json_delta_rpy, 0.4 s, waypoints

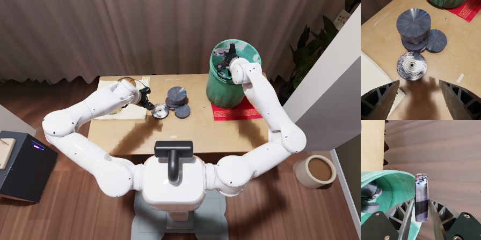R 598 -237 444, 87 19 -46, 46 5 88, 20. L 471 154 200, 30 -36 -89, -76 -65 0, 58. Camera -191 -34 1238, 47 1 -88, 0 -100 -2

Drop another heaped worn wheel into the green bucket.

{"right": {"position": {"x": 2.8, "y": -16.5, "z": -0.5}, "rotation": {"roll": 0.0, "pitch": -0.1, "yaw": -0.2}, "grip": 0.00}, "left": {"position": {"x": 0.0, "y": -0.5, "z": -0.6}, "rotation": {"roll": 0.0, "pitch": -0.1, "yaw": 0.5}}}
